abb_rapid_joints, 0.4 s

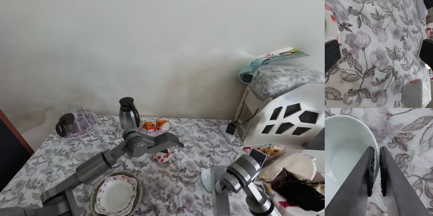R joints 126 -83 -125 -109 11 123 132, 376 -233 66, 31 -13 -94, -94 9 -33, 6. L joints -118 -101 144 -82 -18 62 -59, 584 -63 121, 36 -60 -71, -11 -79 61, 94. Torso joints 257. Base. Camera 56 1 798, 79 0 -61, 0 -100 0
T_ROB_R: MoveAbsJ [125.7,-82.7,-124.5,-108.6,11.2,122.5,132.4], vmax, fine, tool0;
T_ROB_R: g_MoveTo 5.9;
T_ROB_L: MoveAbsJ [-117.7,-100.7,144.3,-82.3,-17.9,62.0,-59.4], vmax, fine, tool0;
T_ROB_L: g_MoveTo 94.0;
Set_torso [257.0];
Set_base [0.0,0.0,0.0];

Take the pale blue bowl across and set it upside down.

T_ROB_R: MoveAbsJ [119.7,-79.1,-113.3,-111.3,20.3,112.1,134.9], vmax, fine, tool0;
T_ROB_R: g_MoveTo 0.0;
T_ROB_L: MoveAbsJ [-115.1,-100.1,143.9,-83.6,-19.2,57.0,-64.7], vmax, fine, tool0;
